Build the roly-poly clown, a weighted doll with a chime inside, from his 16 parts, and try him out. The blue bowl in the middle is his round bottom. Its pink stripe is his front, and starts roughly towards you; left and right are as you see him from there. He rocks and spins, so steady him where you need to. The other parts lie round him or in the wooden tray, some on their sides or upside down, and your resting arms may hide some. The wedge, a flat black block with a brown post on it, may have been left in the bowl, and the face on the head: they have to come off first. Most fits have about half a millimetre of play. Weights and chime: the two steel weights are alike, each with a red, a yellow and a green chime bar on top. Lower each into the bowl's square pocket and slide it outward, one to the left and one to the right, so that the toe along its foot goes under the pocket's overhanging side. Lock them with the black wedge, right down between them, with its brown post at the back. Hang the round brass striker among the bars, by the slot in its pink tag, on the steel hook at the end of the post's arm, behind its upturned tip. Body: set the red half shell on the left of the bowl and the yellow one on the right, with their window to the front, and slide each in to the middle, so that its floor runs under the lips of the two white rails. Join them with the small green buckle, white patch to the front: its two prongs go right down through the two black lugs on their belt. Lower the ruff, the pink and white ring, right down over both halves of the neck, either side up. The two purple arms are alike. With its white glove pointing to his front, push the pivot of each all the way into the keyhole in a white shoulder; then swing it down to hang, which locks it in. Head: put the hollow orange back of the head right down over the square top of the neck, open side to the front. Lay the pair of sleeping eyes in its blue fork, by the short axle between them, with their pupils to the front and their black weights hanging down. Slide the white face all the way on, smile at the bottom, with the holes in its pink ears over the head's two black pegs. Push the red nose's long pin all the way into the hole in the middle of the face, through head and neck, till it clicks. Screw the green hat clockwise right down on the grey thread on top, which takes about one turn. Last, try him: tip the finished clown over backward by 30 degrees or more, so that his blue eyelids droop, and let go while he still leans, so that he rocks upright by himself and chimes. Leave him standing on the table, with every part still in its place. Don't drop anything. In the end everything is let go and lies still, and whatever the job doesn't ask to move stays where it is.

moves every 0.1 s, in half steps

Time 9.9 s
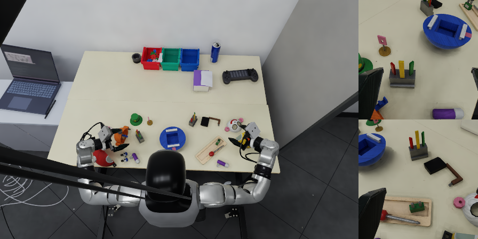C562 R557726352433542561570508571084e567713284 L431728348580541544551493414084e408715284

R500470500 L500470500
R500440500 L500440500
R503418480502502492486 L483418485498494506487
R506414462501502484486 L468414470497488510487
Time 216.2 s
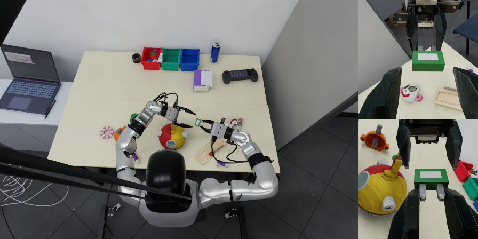C562 R517701351416524548533453582021e567681285 L511700353595517473468548418048e441700328

L516508495
L516506495
L516508495
L516506495
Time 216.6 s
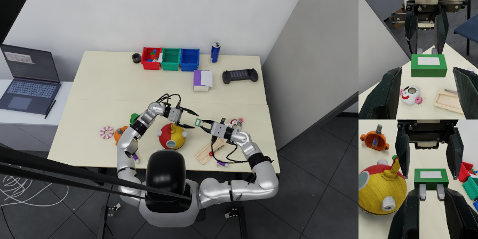C562 R517701351416524548533453582021e567681285 L514701353595517473468548418048e443701329

L510504495
L506502498
hold
hold
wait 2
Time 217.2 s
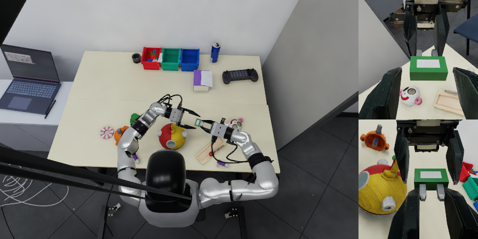C562 R517701351416524548533453582021e567681285 L515701352595517473468548418048e443701329

hold
hold
hold
hold
L500498498
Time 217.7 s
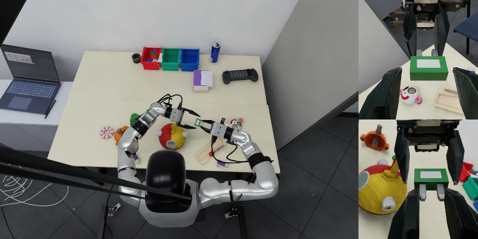C562 R517701351416524548533453582021e567681285 L515701352595518473468548419048e443701329

L498496498
hold
L496498502
L498498502500498500460
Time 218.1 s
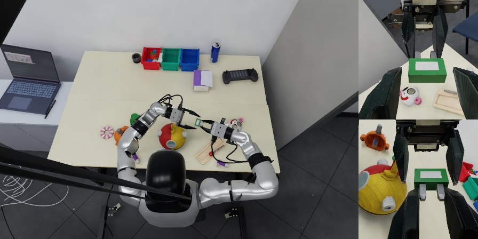C562 R517701351416524548533453582021e567681285 L515701352594518473467549419041e443700329

L498498502500498500460
L498498500500500500467
L498500500500500500470
L498500500500500500470
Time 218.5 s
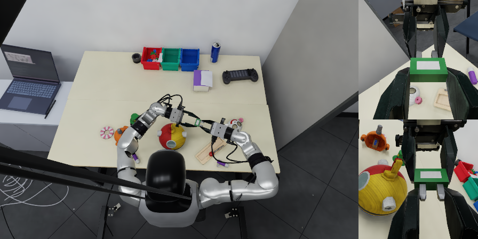C562 R517701351416524548533453582021e567681285 L515701352595518473468549419032e443700329

L500500500500500500470
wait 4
R500500500500500500514
R500500500500500500513
R500500500500500500510
hold
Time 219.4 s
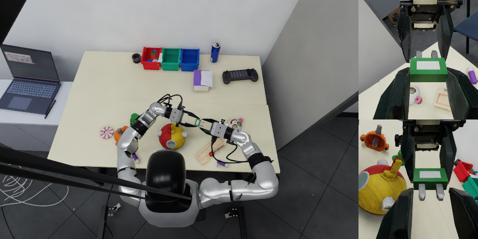C562 R517701351416524549534453582033e567681284 L515701352595518473468549419031e443700329

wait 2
R514496491
R525494485
R529492482
R515496489
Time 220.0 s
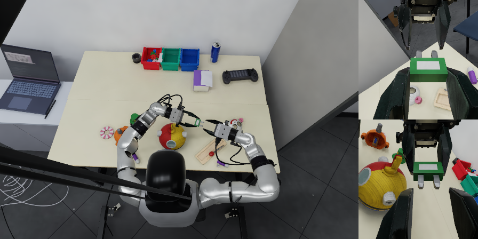C562 R521699349416525549534452581033e567680282 L515701352595518473468549419031e443700329

R513496489
R513496489
R515496489
R514498491
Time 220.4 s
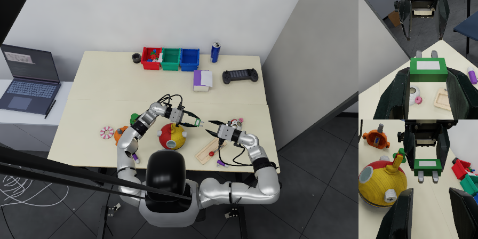C562 R524699347416524549533452581033e567680280 L515701352595518473468549419031e443700329

R514498491
R514498491
R512498491
R506500496
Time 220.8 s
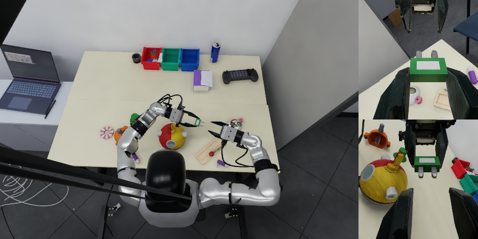C562 R526698346416524549533452581033e567680279 L515701352595518473468549419031e443700329

hold
hold
hold
hold
hold
